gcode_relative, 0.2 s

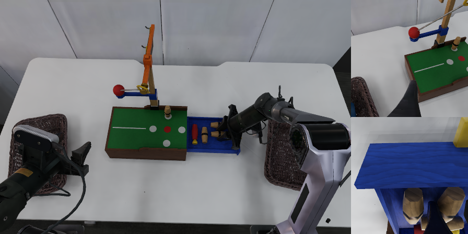R 357 -190 65, 1 49 -87, -100 5 2, 34. L 219 231 320, 80 -28 -53, -33 -95 0, 70. Camera -20 -15 884, 48 -1 -88, -1 -100 1

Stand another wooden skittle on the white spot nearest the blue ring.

T1 G91 G1 X0.0 Y0.3 Z-1.2 A0.0 B0.0 C0.0 S33.5
T2 G91 G1 X0.0 Y0.0 Z0.0 A0.0 B0.0 C0.0 S70.3
